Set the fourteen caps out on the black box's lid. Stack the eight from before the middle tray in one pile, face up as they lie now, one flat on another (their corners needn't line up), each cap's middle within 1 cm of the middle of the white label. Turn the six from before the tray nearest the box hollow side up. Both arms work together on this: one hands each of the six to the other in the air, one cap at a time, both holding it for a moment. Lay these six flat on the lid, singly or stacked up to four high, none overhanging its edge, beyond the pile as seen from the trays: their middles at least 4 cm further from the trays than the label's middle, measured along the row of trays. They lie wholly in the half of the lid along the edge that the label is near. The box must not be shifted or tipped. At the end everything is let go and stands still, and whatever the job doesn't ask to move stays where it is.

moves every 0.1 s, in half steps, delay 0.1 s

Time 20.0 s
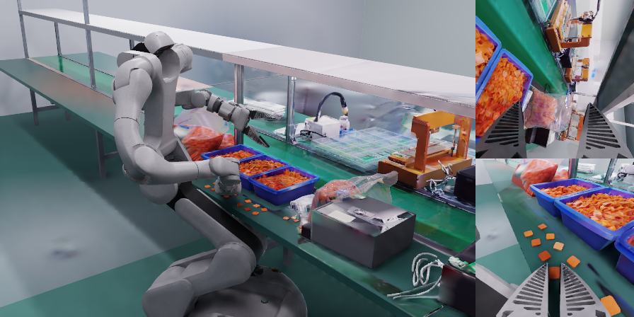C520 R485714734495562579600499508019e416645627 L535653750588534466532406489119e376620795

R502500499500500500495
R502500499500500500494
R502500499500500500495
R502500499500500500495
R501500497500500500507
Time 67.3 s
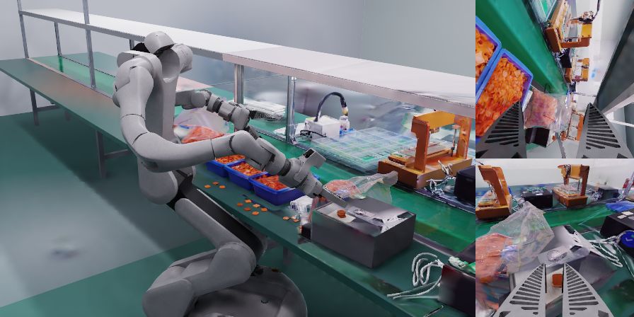C520 R580672632580556523528499404031e431634620 L535653750588534466532406489119e376620795

R403496590499486503500
R386504607498476505500
R381512613498466505500
R384516614499460503500e430492483
R393524615498458501500e440494488
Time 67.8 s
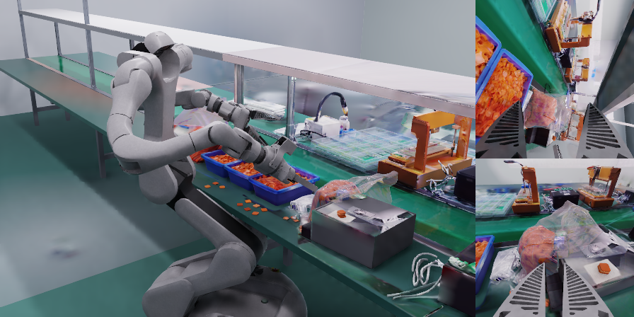C520 R558671656573557537546499411031e417635616 L535653750588534466532406489119e376620795

R398538618497458503500
R401544621497458503500
R407540619498458501500
R406540623498458501500
R408540622498458501500
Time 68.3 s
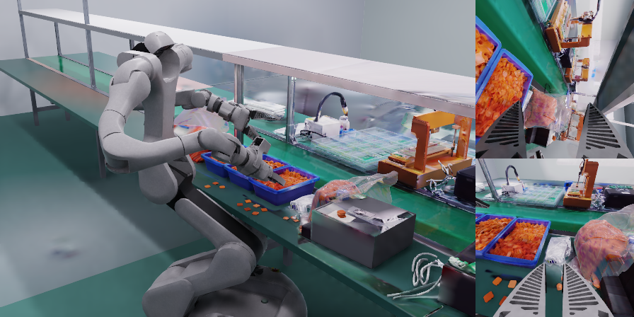C520 R532681687553559560576498435031e408635615 L535653750588534466532406489119e376620795

R410536622500458500500
R416530622499458498500
R416528622499456498500e522532532
R417526623499456498500e529536539
R416530628500458500500
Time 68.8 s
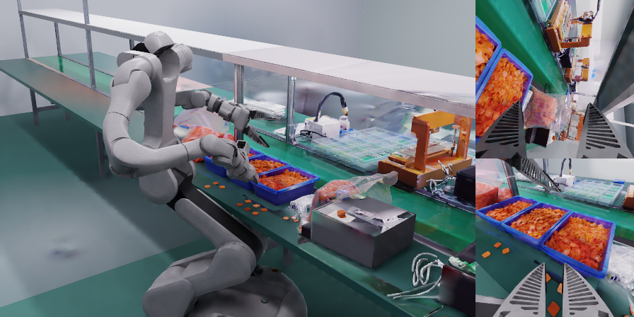C520 R508692717526561575595499468031e409639620 L535653750588534466532406489119e376620795

R418530625499458498500
R421528622501460497500
R423528621501460497500
R437534608499468498500
R451536594499476498500
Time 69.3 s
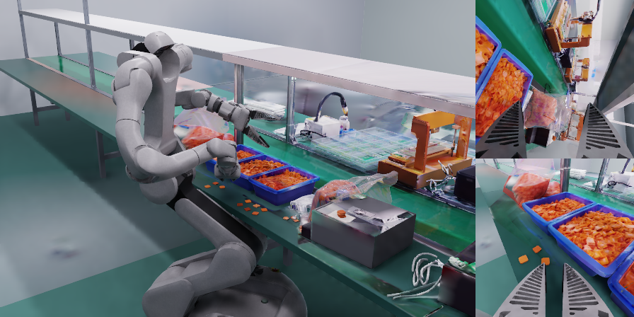C520 R485703748498562579600500503031e418647631 L535653750588534466532406489119e376620795

R473538561502488499500
R491538535e500518534
R500530513e495512523
R497516510
R501506502
